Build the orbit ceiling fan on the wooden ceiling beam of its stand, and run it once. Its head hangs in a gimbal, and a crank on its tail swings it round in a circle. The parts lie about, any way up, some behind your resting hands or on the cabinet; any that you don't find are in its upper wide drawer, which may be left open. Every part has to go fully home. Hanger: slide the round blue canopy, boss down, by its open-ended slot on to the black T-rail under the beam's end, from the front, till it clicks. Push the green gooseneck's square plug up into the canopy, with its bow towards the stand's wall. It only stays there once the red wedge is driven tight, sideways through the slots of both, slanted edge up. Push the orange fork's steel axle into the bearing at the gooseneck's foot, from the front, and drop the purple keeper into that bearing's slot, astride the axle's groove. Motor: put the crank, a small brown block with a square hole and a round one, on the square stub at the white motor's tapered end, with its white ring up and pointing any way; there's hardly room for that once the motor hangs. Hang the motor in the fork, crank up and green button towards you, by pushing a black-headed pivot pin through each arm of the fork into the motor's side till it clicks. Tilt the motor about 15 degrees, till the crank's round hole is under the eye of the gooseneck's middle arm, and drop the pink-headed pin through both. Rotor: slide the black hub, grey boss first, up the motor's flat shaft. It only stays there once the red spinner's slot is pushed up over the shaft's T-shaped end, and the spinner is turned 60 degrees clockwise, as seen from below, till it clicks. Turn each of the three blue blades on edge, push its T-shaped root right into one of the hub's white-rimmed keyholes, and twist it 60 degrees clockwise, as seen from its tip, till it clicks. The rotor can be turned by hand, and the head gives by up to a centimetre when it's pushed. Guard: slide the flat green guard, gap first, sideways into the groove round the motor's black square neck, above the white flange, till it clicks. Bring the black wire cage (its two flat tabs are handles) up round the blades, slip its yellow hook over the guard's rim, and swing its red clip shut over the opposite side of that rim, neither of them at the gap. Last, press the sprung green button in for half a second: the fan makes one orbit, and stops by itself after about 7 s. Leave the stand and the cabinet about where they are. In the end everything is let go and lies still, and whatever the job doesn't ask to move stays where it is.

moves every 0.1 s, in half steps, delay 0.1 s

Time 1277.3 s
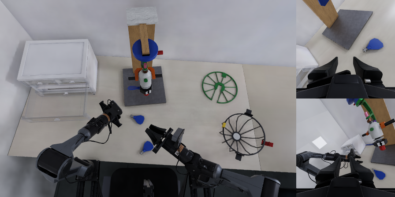C568 R502692294422498562548562562025 L458749332526578557558535426044

R496504500 L490534433472532530500
R498504502 L494530428470534528500
R498504502 L501522426469536522500
R498504502 L507516425469538518500
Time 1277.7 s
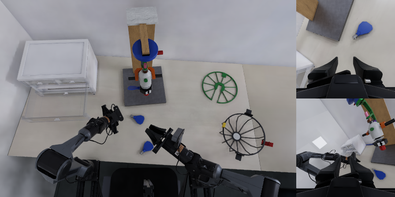C568 R502692294422498562548562562025 L456754323521588542541531414044

R496504500 L516510437471542514500
R496504500 L523506448473542512500
R498504500 L532502466475544512500
R498502502 L537504478475544514500
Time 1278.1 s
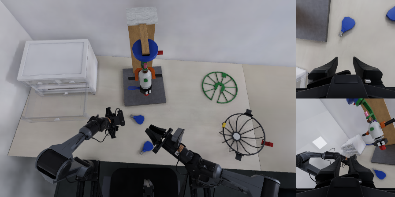C568 R502692294422498562548563562025 L460755316522595523517520403044

R498502502 L542500495475546516500
R498502502 L547498507477546515500
R496502500 L549494521481546515500
R496502500 L544494525483542513500
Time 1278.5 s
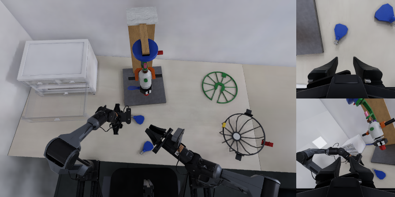C568 R502692294422498562548563562025 L467754319520597511496512401044

L536496524485536513500
L518500505489524511500
L514502501491520509500
L514504501491520509500
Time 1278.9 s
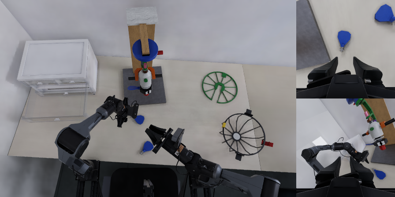C568 R502692294422498562548562562025 L473753326516599504480507402044

L516504503491520509500
L512504499491518509500
L510504497491516509500
L508504496492514506500
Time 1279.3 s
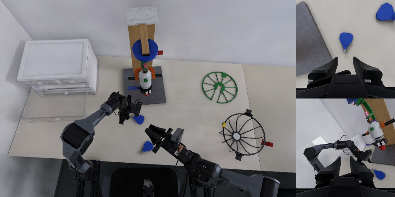C568 R501693295422498562548562562025 L476754329514599501473505404044

L508504496492514506500
L508504496492514506500
L506502494492514506500
L501502488492510504500
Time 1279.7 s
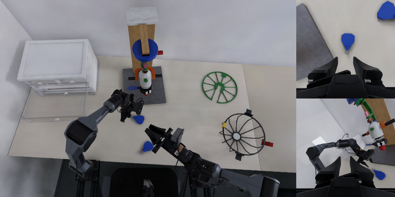C568 R501693295422498562548562562025 L478754332512599499468503405044

L499502484492508504500
L497502482494506504500
L497502482494506504500
L497502482494506504500
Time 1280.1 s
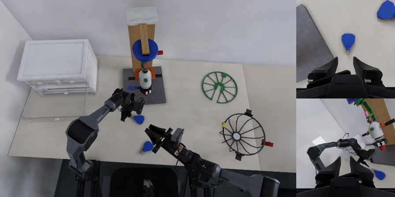C568 R501693295422498562548562562025 L478754332511599499467503406044

L497502482494506502500
L497502482494506502500
L499502482494506504500
L497502482494504504500
L497502482494504502500
L497502482494504502500
L497502482494504502500
L497502482494504502500
L497502484494504502500
L497502482494504502500
L497502482494504502500
L497502484494504502500
L497502482494504502500
L497502482494504502500
L497502482494504502500
L497502484494504502500
L497502482494504502500
L499520484494504504500
L503540486494504504500
L505552486494504504500
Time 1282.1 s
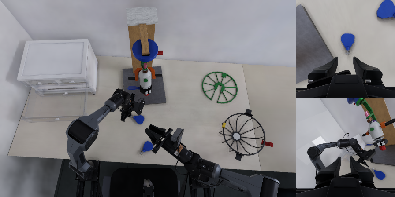C568 R501693295422498562548562562025 L478756331510599498466501406044

L503554488496504502500
L501540490
L501532490
L503528488
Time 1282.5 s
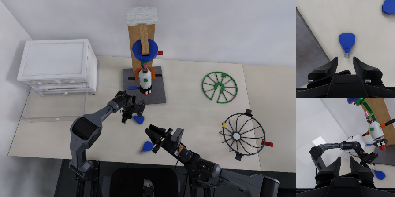C568 R501693295422498562548562562025 L479762331510599497465501406044

L503528488
L503522486
L503520486
L503522486
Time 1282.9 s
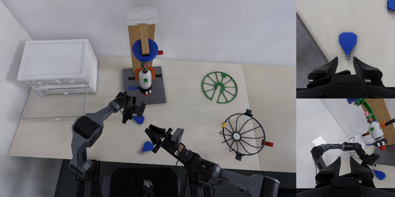C568 R501693295422498562548562562025 L479765331510600498465501406044

L503524486
L501524486
L501516486
L501510486
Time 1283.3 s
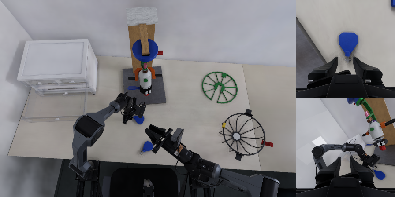C568 R501693295422498562548562562025 L479768331510600498465501406044

L501508486
L501508486
L501506486
L499506486
L499506486
L499506486
L499506486
L499506486
L501506488
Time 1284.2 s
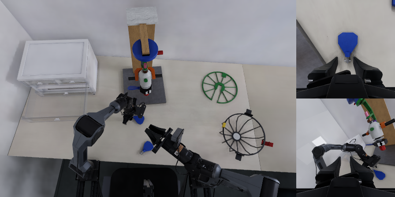C568 R501693295422498562548562562025 L479768330510599497465501406044

L501504492
L500502496
hold
hold
L500502498498500502460
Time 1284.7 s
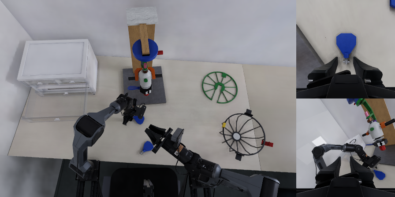C568 R501693295422498562548562562025 L480769330510599496464500407044

L500502498498500502460
L500500498500500500472
L500498500500500500484
L500500500500500500484
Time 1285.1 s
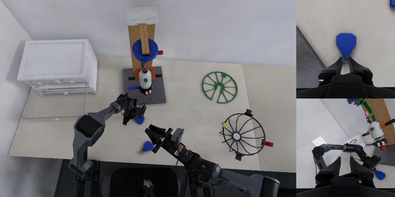C568 R501693295422498562548562562025 L479769329509599496464500407018

L500500500500500500484
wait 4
L500474498
L500450498
L504424498506502496490
L510404501511506491490
L508426503512504493490
L512426503515506489490
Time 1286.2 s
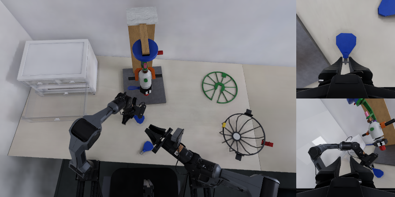C568 R501693295422498562548562562025 L480758329512599499463503407018

L516418501519508487490
L514422499519508487490
L514418493521510485490
L513416489523510483490
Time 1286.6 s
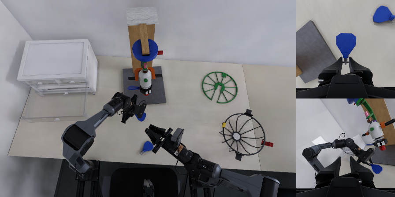C568 R501693295422498562548562562025 L482747329519598508459515410018

L513420489523510483490
L513414489525510480490
L513410487527512480490
L511418487525510480490
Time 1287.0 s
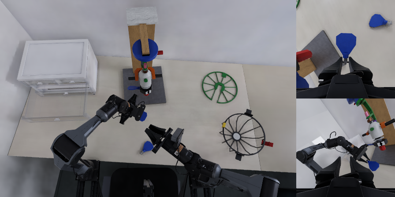C568 R501693295422498562548562562025 L484734326529594518456529415018

L509416483527510480490
L507412480529510478490
L505420482527508480490
L503416478527508480490
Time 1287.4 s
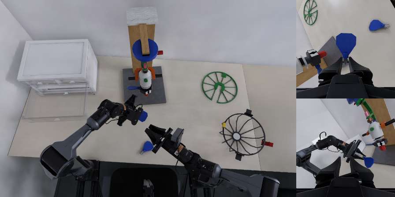C568 R501693295422498562548562562025 L485723323538589527454543422018

L500414474529510480490
L500422476527508480490
L498420474527508480490
L496422472527508480490
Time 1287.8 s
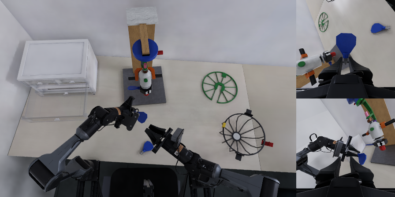C568 R501693295422498562548562562025 L485710318549579537455559433018

L494426472525508480490
L497446482519504485490
L497454486515504487490
L495458486515502489490
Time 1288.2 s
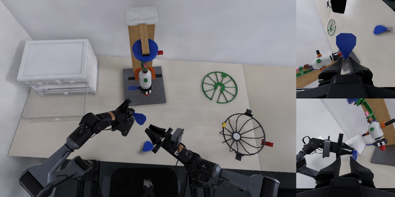C568 R501693295422498562548562562025 L484702314556571542457569441018

L495458486515502489490
L495462486513502489490
L495466490511502491490
L498470492511502491490
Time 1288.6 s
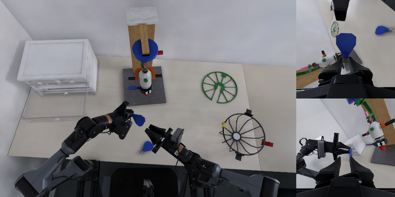C568 R501693295422498562548562562025 L483698312559567545458573446018

L498470492509500491490
L498470492509500491490
L498468492509500489490
L498474496507500492490
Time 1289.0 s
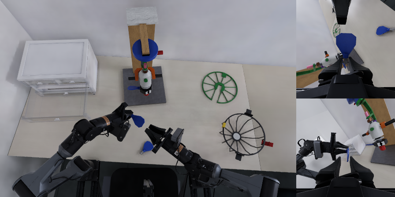C568 R501693295422498562548562562025 L482696310561564546459576449018

L498480498506500494490
L498484502506498494490
L498486502504498496490
L500484502504498496490
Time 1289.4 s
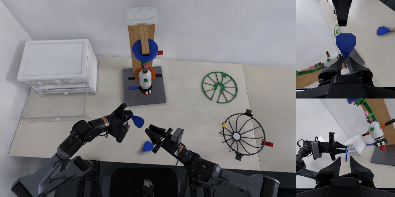C568 R501693295422498562548562562025 L482695310562563546459577451018

L498484502504498496490
L498484504504498496490
L498484504504498496490
L498484502504498496490
L500484502504498496490
L500484502504498494490
L498484504504496494490
L498484504504496496490
L498484502504498496490
R487506509500502502500 L498484502504498496490
R471510516498502504500 L498484504504498496490
R463508524498504506500 L498484504504498496490
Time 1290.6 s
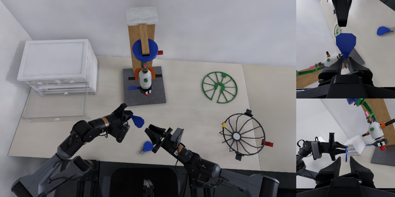C568 R500694296422498563549562562025 L482695310563563546459577451018

R464502526499504508500 L498484502504498496490
R475492518500504508500 L498484502504498496490
R479488515502502508500 L498484502504498496490
R481488515502502506500 L498484502504498494490
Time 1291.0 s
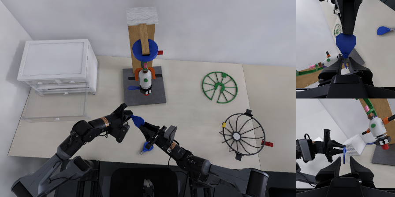C568 R494696299423498564549563561025 L482695310563563546459577451018

R481490517 L498484502504498494490
R489490513 L498484502504498496490
R491490515 L498484504504496496490
R491488517 L498486504504496496490
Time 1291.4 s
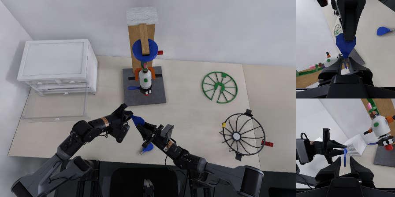C568 R491696300423497564548563561025 L483695310563563546459577451018

R489488517 L496486504504496496490
R489488517 L498484504504496496490
R493490514 L498484504504496496490
R497490512 L498484504504496496490
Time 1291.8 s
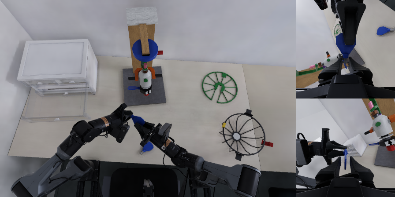C568 R489696302423497564548563561025 L482695310562563546459577451018

R501490510 L498484504504498494490
R502490508 L498484504504498494490
R502490508 L498484504504498496490
R502490508 L498484504504496496490
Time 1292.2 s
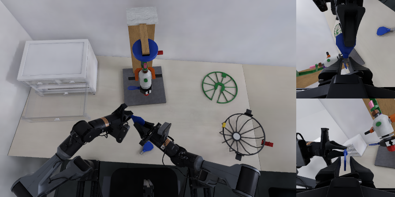C568 R489696302423497564548563561025 L483695310563563546459577451018

R502490508 L498486504504496496490
R502490508 L498486504504496496490
R502490508 L498484504504496496490
R502492506 L498484504504496494490
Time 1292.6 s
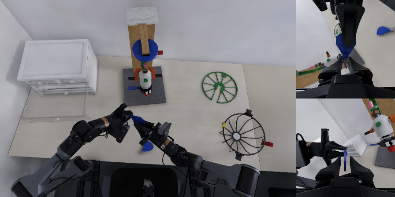C568 R489695303423497564548563561025 L482695310563563546459577451018

R502494502 L498484504504496494490
L498484504504498496490
L498484504504498496490
L498484504504498496490
R500498500500500500476 L498484502504498496490
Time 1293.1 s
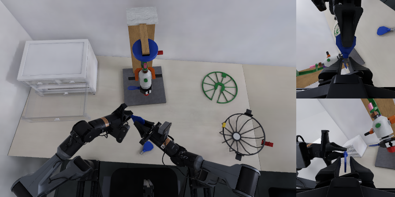C568 R489695303424496565548563561025 L482695310563563547459577451018

R500498500500500500476 L498484502504498496490
R500498500500500500490 L498484502504498494490
L498486502502498494490
L498486502504498496490
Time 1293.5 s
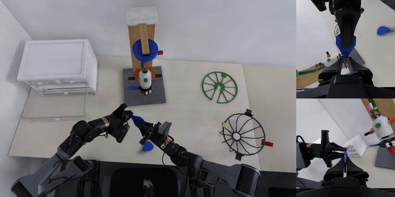C568 R489695303424496565548563561004 L482695310563563546459577451018

L498486502504498496490
L500486502502496496490
L498486502502496496490
L498486504502496494490
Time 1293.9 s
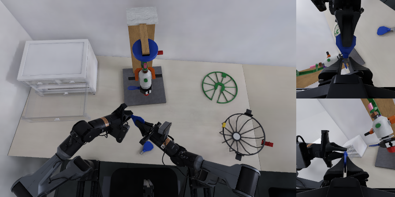C568 R489695303424496565548563561004 L482695310563563547459577451018

L498486504502496494490
L498486504502496496490
L498486502502498496490
L498486502502498494490
L498486502504496496490
L500486502502498496490
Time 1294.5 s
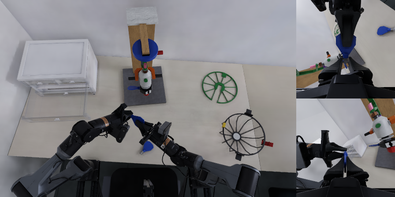C568 R489695303424496565548563561004 L482695310563562547459577451018

L498486502502496494490
L498486502502496496490
L498486502502498496490
L498486502502496494490
L498486502502496496518
L500486502502498496518
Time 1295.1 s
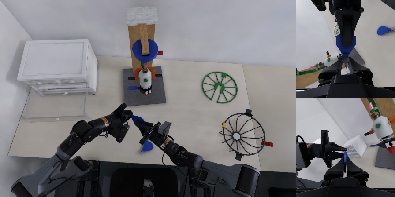C568 R489695303424496565548563561004 L482695310563562547459577451019

L498486502502496494514
L498486502504498496500
L498486504
L498486502
